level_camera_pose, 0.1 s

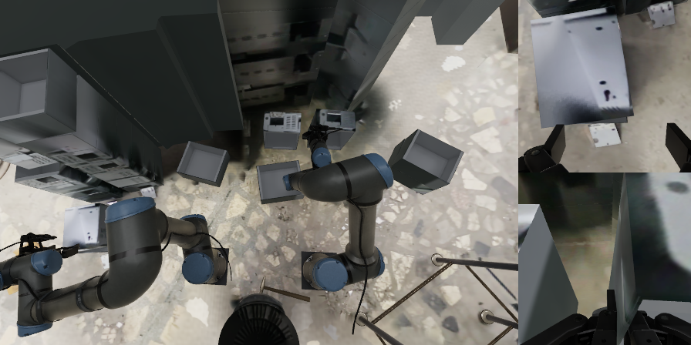R 234 1192 605, 3 64 76, 100 0 -4, 4. L -820 1011 17, -9 94 33, 100 8 4, 87. Camera 1376, -4 95 30, 100 4 0
R558798401503564576600500496004 L295753254491594533600508504087

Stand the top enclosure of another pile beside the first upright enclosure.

R559802401503565576600500496000
